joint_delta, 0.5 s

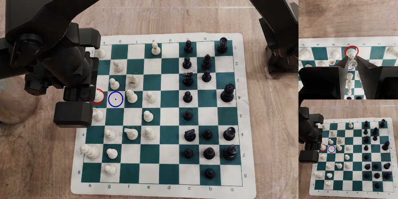R joints 10 120 93 -63 0 12, 392 66 44, 0 0 -100, -3 -100 0, 13. Camera 204 282 575, 12 -34 -93, -99 -1 -13

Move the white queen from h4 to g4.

R500501522474499500497
